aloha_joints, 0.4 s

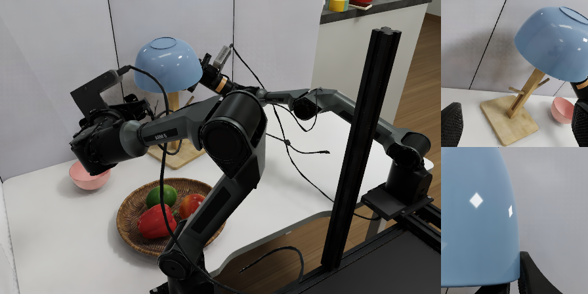R joints 19 165 -142 -32 -60 16, 606 26 285, 51 67 54, 64 -71 29, 5. L joints 41 64 -33 -90 65 88, 310 312 328, 89 -41 -21, -30 -86 42, 78. Camera -439 485 733, 72 -41 -56, -50 -87 0
[0.716, 1.114, -0.577, -1.578, 1.139, 1.535, 0.78, 0.329, 2.876, -2.485, -0.565, -1.047, 0.276, 0.05]

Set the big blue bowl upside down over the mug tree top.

[0.716, 1.114, -0.577, -1.578, 1.139, 1.535, 0.78, 0.327, 2.909, -2.519, -0.578, -1.026, 0.296, 0.00]
